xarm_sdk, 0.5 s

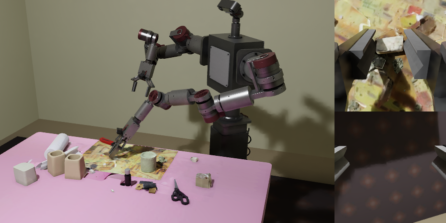R 312 -465 144, 30 1 -95, 65 -74 20, 82. L 600 26 24, 60 -11 -79, -19 -98 -1, 30. Camera 946 1736 869, -33 -88 -34, -94 35 0
right.set_servo_cartesian([312.2, -465.3, 143.9, 168.3, -12.9, 44.0])
right.set_gripper_position(843)
left.set_servo_cartesian([600.1, 26.1, 23.8, -179.2, -37.4, -11.5])
left.set_gripper_position(304)

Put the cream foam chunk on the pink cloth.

right.set_servo_cartesian([312.5, -465.3, 144.1, 168.3, -12.9, 43.9])
left.set_servo_cartesian([599.6, 25.1, 24.6, -179.2, -37.3, -11.5])
left.set_gripper_position(210)
